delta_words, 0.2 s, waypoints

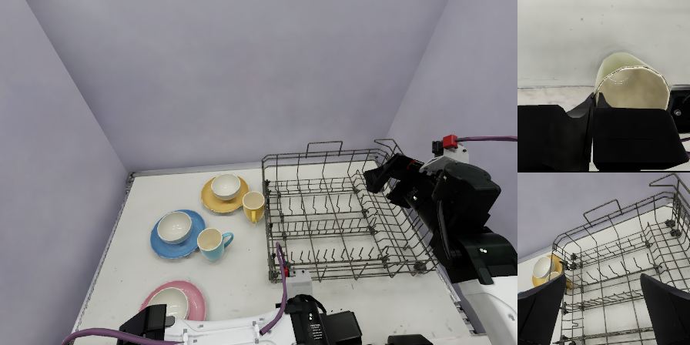R 289 443 390, -2 23 97, 92 38 -7, 88. L 68 703 129, -1 90 44, 100 -3 8, 3. Camera 812, -2 73 69, 100 3 0

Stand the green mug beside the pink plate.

R right 0 L left 2 up 20 away 3 tipnear 1 tipleft 1 close 3
